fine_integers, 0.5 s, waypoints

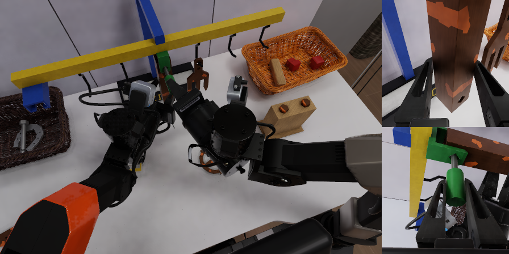R 367 -12 278, 97 24 -6, 1 -26 -97, 19. L 436 -14 195, 75 -66 -5, -66 -75 0, 42. Camera 89 50 655, 43 -16 -89, -34 -94 0
36682,-1250,27773,-15212,9034,-11889,1901,43595,-1394,19548,18553,-7037,17587,4184

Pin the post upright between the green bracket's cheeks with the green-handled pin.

38467,-1282,27630,-15237,9050,-11924,0,43583,-1415,19528,18557,-7049,17595,0
